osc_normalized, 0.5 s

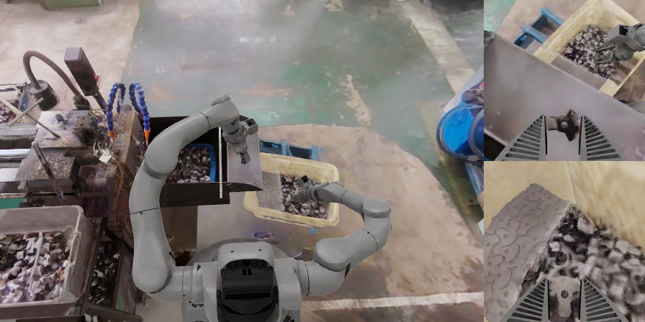R 545 -319 383, 39 17 -90, 41 -91 0, 42. L 572 -30 753, 11 -22 -97, -88 -48 1, 47. Camera -146 29 1850, 53 -4 -85, -4 -100 2

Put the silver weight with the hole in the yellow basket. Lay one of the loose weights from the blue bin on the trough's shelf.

[0.003, -0.001, 0.002, 0.000, 0.000, 0.000, -0.17, 0.000, -0.004, 0.002, 0.002, 0.003, 0.000, -0.23]
